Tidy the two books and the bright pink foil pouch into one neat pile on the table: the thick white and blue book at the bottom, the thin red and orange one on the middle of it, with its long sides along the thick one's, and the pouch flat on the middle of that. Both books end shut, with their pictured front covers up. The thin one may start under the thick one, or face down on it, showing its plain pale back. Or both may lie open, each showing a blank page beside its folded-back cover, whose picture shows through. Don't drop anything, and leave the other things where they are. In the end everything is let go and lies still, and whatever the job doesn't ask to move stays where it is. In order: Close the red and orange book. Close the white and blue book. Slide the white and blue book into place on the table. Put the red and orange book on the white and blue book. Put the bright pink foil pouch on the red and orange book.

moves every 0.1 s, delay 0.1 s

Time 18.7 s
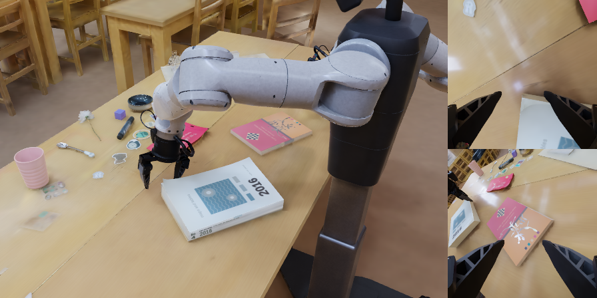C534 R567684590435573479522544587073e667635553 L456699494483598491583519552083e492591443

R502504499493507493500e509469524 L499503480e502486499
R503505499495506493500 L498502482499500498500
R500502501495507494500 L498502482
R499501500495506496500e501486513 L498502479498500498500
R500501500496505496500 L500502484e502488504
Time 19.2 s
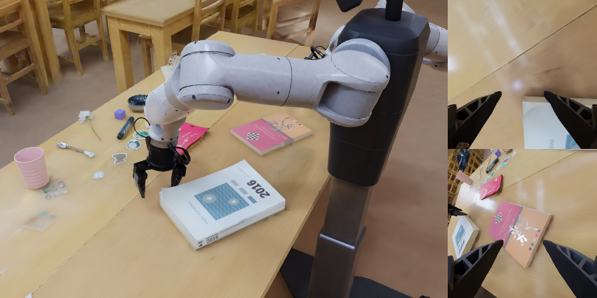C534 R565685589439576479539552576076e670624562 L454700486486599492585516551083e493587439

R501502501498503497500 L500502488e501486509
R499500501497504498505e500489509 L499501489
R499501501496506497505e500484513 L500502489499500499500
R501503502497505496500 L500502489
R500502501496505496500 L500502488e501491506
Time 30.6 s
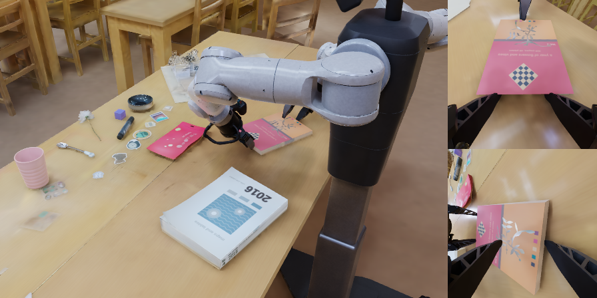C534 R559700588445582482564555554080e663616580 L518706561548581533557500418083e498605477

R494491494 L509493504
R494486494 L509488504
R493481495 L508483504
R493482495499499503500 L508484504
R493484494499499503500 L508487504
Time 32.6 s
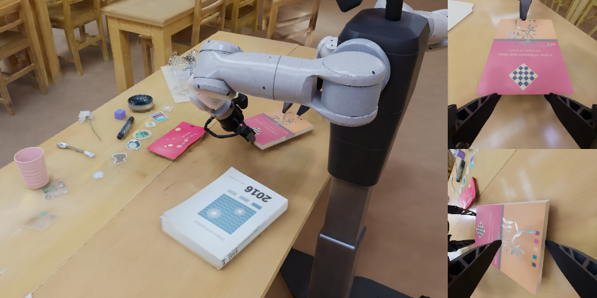C534 R559695588446583483565553554082e664615579 L519701561547582533557500418083e497601476

R491491492498499503500 L506494501
R488489487499499503500 L503492497
R484487484499499503500 L500490494
R480486478498498503500 L496489488501500499500
R478485475498497503500 L494489484
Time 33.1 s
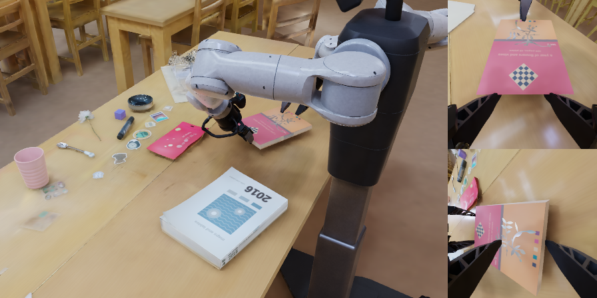C534 R557694586446583483565553554082e662615580 L516699558547582533558500418083e496599472

R476485471498497503500 L492489481501500499500
R475485470498497503500 L491489479501499499500
R475485468498496502500 L491489477e494496471
R474485467498496502500 L491489477501500499500e494498470
R475486467499496503500 L491489476501499498500
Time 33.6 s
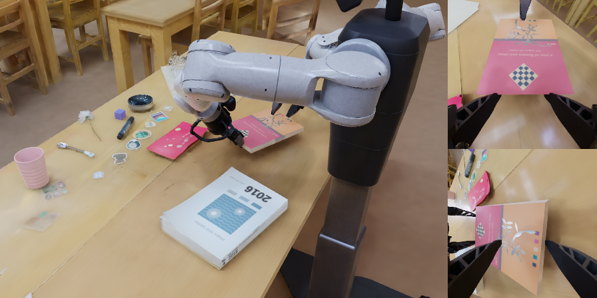C534 R547689574447583481564554555082e655612589 L507695546545582534560500420083e493595460

R476486466499496503500 L492489476502499498500
R477487464498495502500 L492490475
R478487464498495502500 L493491474501499499500
R478488464499495502500 L493491474
R479489463499495502500e428450519 L494492474501500498500e502502470
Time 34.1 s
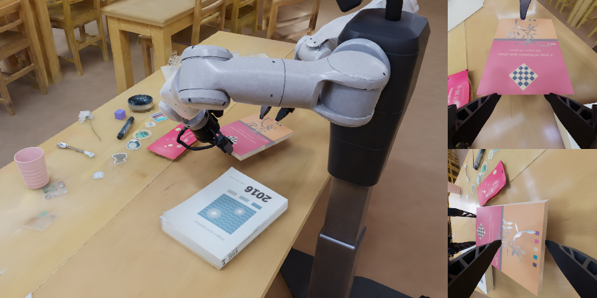C534 R536686561447582480562554557083e634599603 L498691531544582536564500423083e492592446

R482492462499495502500 L496494474502500498500e503504469
R481492464499495502500 L496495474502499498500
R482493462498495502500 L496495473502499498500
R481492462498496503500 L495496473502499499500
R482493462498496503500 L497496472501499499500
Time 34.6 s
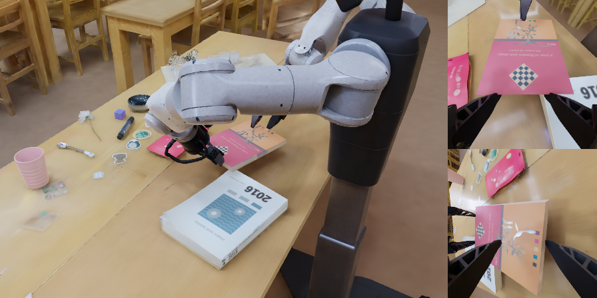C534 R529685547449583478560553560083e606585608 L492690516543582538566499425083e494592432

R483493462498495503500 L497496472501499499500
R484493462499496503500 L498496472502499499500e511506470
R484493461499496503500 L499497472502499499500e512508470
R486493462498496503500 L500497472502499499500
R486493462498496503500e469510488 L500496473502499499500
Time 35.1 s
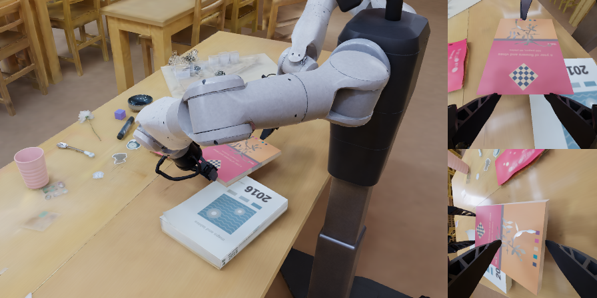C534 R523685529450583475557553563083e583586603 L487690496541582539570499428083e500593416

R487493461498496503500 L501496472
R488493461498496503500 L502497471501499499500
R488493461498496503500 L503497472
R488493461498497503500 L502497472502499499500e518508476
R489493462498497503500 L503498473e519509477
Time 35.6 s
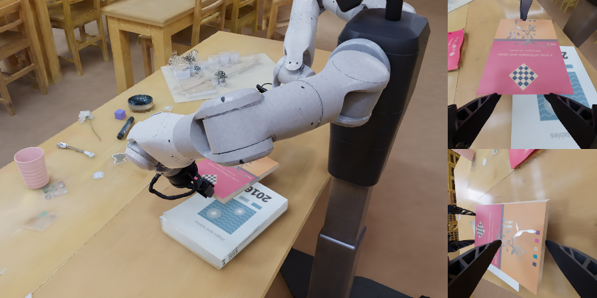C534 R519685513451583473554553565083e568590596 L485690479540582541572499431083e507594404

R490493462498497503500 L503499473502499499500
R490493462498497503500 L502498473
R489492462498497503500 L502498473501499500500
R490493463498498503500e480515479 L503499474
R491494464498498503500e482515479 L503500476502500499500
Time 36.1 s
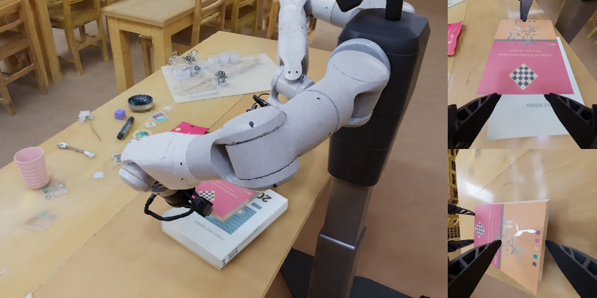C534 R517685497453583471552553567083e555595585 L484690462539582542574499433083e516597395

R491496466497499503500 L503503479
R491498470497499504500 L502505482
R492500476498498504500 L502507488
R493501483498499503500 L503508493
R495501491498499503500 L501508496
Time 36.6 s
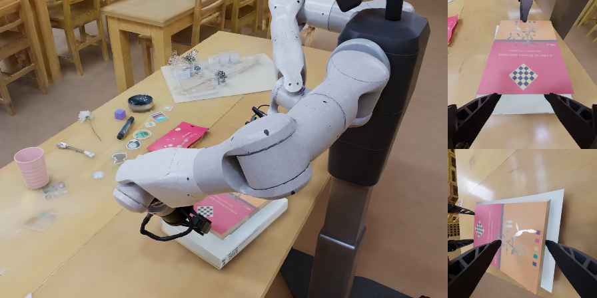C534 R516688486453583471551553568083e548598576 L483693450539582543575500433083e519599392

R498502497498499503500 L499507498
R502501504499500503500 L495505496
R506500508 L492503492
R507490510 L487491489
R504479511 L485481489
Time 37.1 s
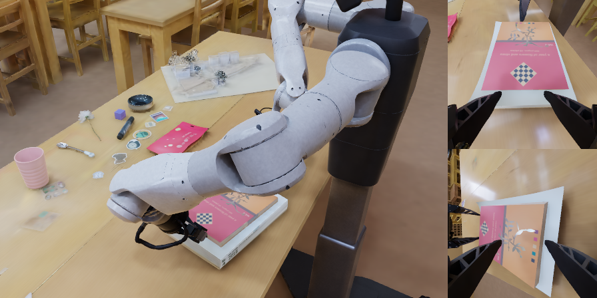C534 R517689487450581470549555567082e548598576 L481695447540581543574500432083e517599394

R499472507e514493520 L483475495
R496472504e514498519 L487475497
R498482500 L492484499
R499491498 L496494500
R500497499
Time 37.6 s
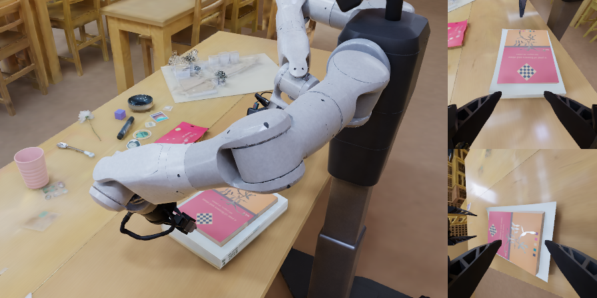C534 R517679490450581470550555567082e552595582 L475685445540581543574500432083e517597393

R500498499
R500498499
R500498499
R500498499
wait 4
R499500504 L499500503500497498500
R497500508 L498499507500495496500
R493502518502499500494 L496500515499492493500
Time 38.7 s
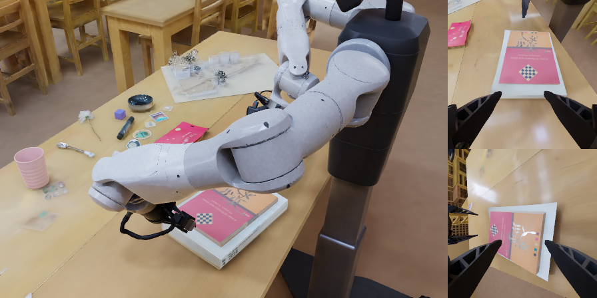C534 R516678491450581469549556567082e554594584 L474684446540580545576499435083e516597394

R491503525503498501494 L494499520499488490500
R488502530503499502491e518495518 L493499523500487489500
R488502531503500501493e518495517 L493500523499486488500
R488503532503500501490 L493500523499486487500
R487503532503499502493 L493500523499486488500
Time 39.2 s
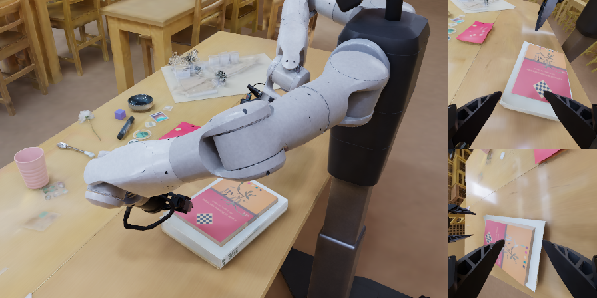C534 R512679503450581471546554571070e561591591 L471683458543572555587482455083e510597401

R487503533503500501491 L492500523499486488500
R487503533503500501493 L492499526500486488500
R487502532503499501490 L492499525500486488500
R488503532504500501493 L492499525500486488500
R487502533504500502491 L491499525499486488500
